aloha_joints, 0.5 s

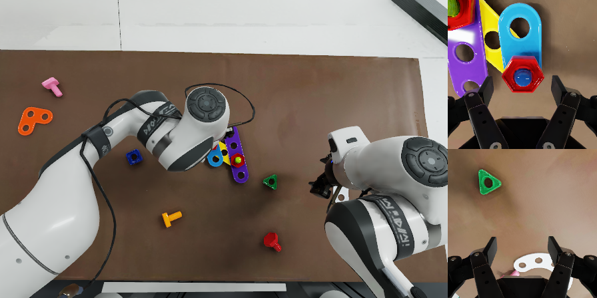R joints 8 -4 6 -129 0 125 -44, 489 -273 132, 0 0 -100, 87 -50 0, 74. L joints -6 39 -39 -86 27 116 118, 598 42 49, 0 2 -100, -25 97 2, 74. Camera 459 14 760, 15 -2 -99, 0 -100 2
[-0.105, 0.686, -0.677, -1.507, 0.475, 2.023, 2.063, 0.85, 0.138, -0.075, 0.110, -2.248, 0.003, 2.173, -0.774, 0.84]

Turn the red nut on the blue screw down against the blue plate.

[-0.237, 0.610, -0.486, -1.549, 0.305, 2.082, 0.942, 0.84, 0.138, -0.075, 0.110, -2.248, 0.003, 2.173, -0.774, 0.84]
